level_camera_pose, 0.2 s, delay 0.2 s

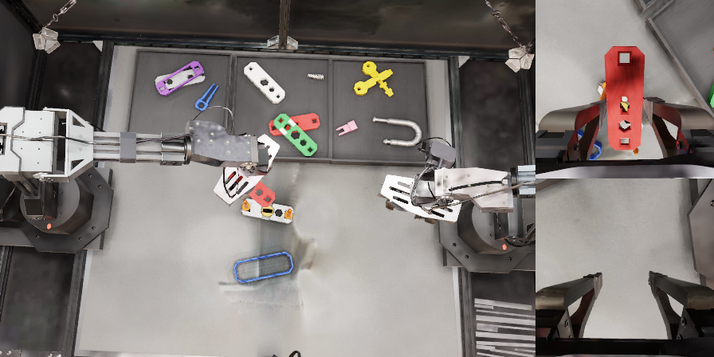R 287 959 163, 0 100 -1, 93 0 -36, 49. L -35 949 216, -1 100 0, 64 1 77, 37. Camera 1061, 0 97 23, 100 0 0
R572740291500600499593500464049 L491737304499600500564501577037

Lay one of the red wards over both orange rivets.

R572740291499600499593500464049 L497737298500600499538501592000
